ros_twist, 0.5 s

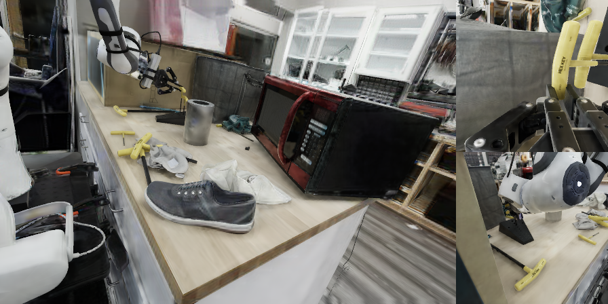R 610 329 154, 94 -14 -31, -32 -5 -95, 14. Camera 129 -654 313, 61 70 -38, 79 -59 19

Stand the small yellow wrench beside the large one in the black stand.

twist: {linear: {x: 0.000, y: 0.000, z: 0.001}, angular: {x: 0.00, y: 0.00, z: 0.00}}
gripper: {position: 0.000}
